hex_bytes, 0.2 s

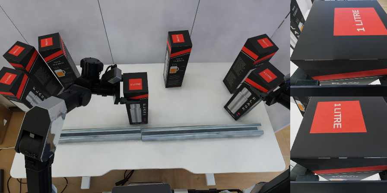R 435 635 411, -50 27 82, 85 -2 53, 84. L -43 637 383, 96 27 6, 6 1 -100, 84. Camera 891, -1 87 49, 100 1 0

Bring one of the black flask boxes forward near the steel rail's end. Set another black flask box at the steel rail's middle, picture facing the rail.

8008008007FE7FD7E832F8008008007EB7FA7EE348
